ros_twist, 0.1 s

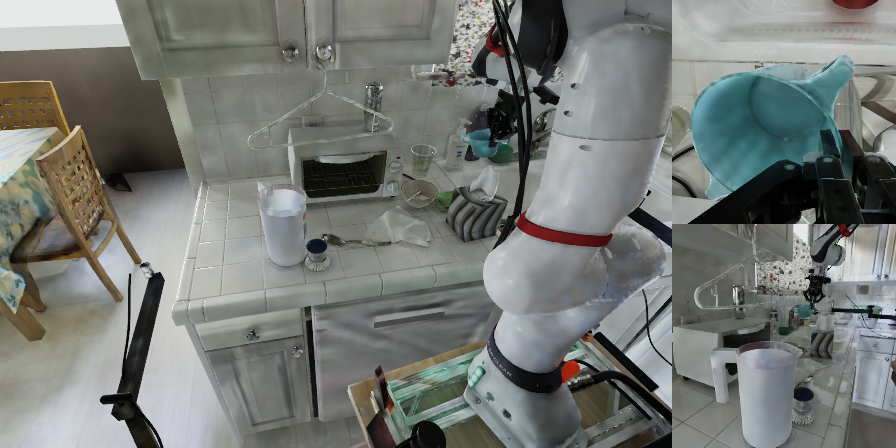R 541 -337 452, 15 -2 -99, -98 14 -15, 4. Camera -216 437 925, 73 -26 -63, -34 -94 0

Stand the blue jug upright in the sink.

twist: {linear: {x: 0.027, y: -0.132, z: -0.046}, angular: {x: 0.00, y: 0.04, z: 0.05}}
gripper: {position: 0.000}
